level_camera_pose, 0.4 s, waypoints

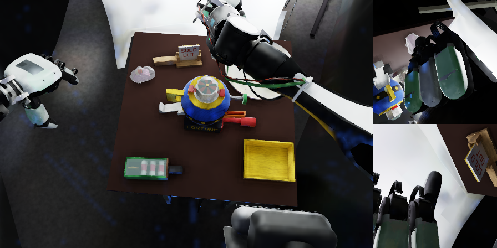R 77 606 437, -37 93 -5, 11 0 -99, 69, tips 43 118 71, 46 25 77, 21 76 6, 35 74 -10, 48 73 -25. L -304 676 314, 50 85 -15, 33 -3 94, 97, tips 27 -131 74, 27 -7 78, 20 -73 13, 36 -71 1, 49 -73 -16. Camera 767, 0 94 35, 100 0 0
R519651359463593495511500401069t500500500i500500500m500500500r500500500l500500500 L424669328550585485533497594097t500500500i500500500m500500500r500500500l500500500

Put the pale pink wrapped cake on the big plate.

R492652359463593491524500403083t499504500i499495501
